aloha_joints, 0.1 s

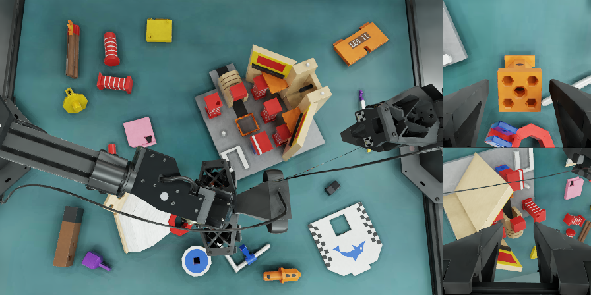R joints 6 -35 31 -1 64 -101, -26 -189 261, -6 47 -88, -27 84 47, 26. L joints -15 24 -1 8 53 -24, -120 -18 70, 2 -24 -97, -100 -7 0, 50. Camera -158 14 784, 21 -3 -98, 0 -100 3
[-0.261, 0.424, -0.012, 0.136, 0.917, -0.414, 0.70, 0.111, -0.610, 0.540, -0.019, 1.112, -1.761, 0.36]

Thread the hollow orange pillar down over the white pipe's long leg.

[-0.266, 0.351, -0.008, 0.133, 0.966, -0.411, 0.70, 0.107, -0.572, 0.540, -0.015, 1.100, -1.766, 0.36]
